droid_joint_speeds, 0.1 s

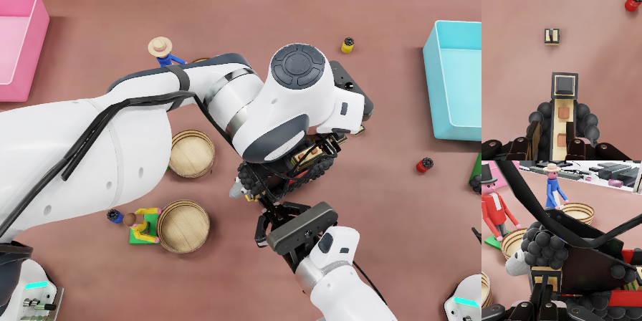R joints -7 -78 114 -142 113 175 -10, 188 -32 155, 73 47 -49, 53 -85 -1, 6. L joints -84 34 22 -97 -18 145 4, 336 -143 168, 16 -25 -96, -85 -53 0, 27. Camera -4 -1 896, 36 3 -93, 3 -100 -2

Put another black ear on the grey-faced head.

[0.00, 0.00, 0.00, 0.00, 0.00, 0.00, 0.00, 1.00, 0.15, 0.32, -0.12, 0.32, 0.00, 0.22, -0.02, 0.70]
